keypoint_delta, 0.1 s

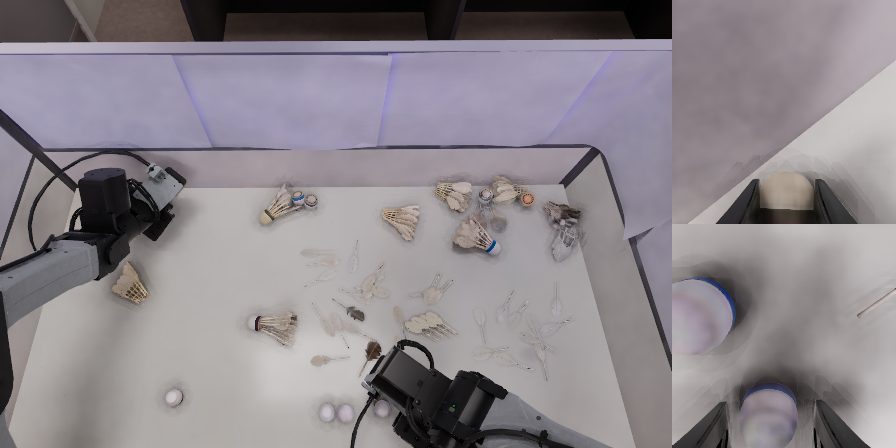R 133 748 20, -5 100 2, 57 1 82, 42. L -340 746 410, 8 66 74, 76 44 -47, 25. Camera 763, 0 90 43, 100 0 0

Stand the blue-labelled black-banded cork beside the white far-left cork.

R504477497498499496503499503 L501474494496498502506504497
